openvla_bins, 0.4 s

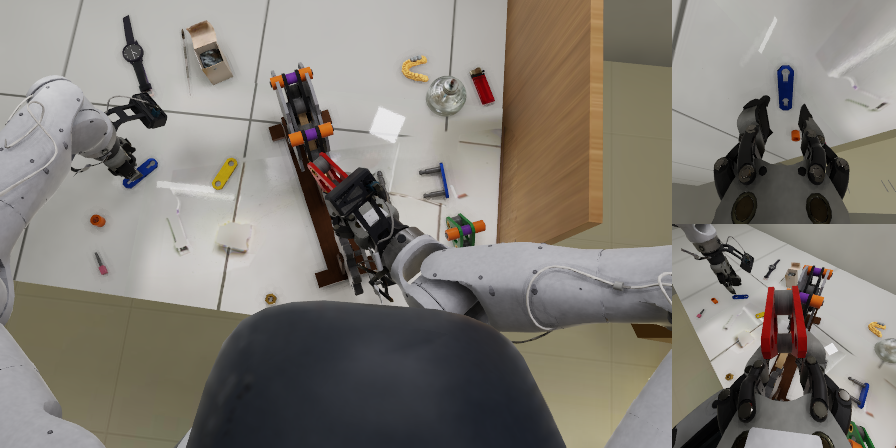R -1 -55 833, -62 -59 52, 75 -64 17, 33. L -406 -112 1025, 0 21 98, 67 72 -15, 38. Camera 1030, 0 -21 -98

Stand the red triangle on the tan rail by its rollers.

130 140 150 58 179 156 46 128 128 128 128 128 128 82
